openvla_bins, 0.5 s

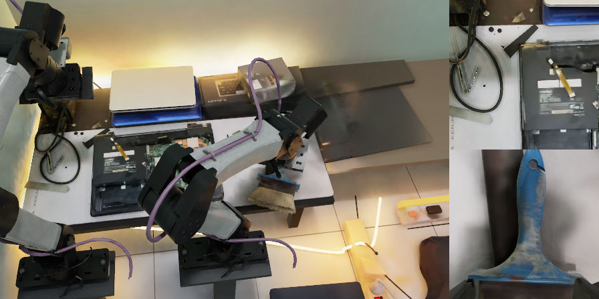R 137 18 1008, 10 17 98, 97 19 -13, 51. L -335 -117 891, -6 17 98, 99 -8 8, 90. Camera 952, 0 -59 -81

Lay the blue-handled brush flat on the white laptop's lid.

129 135 136 129 133 133 145 128 128 128 128 128 128 255
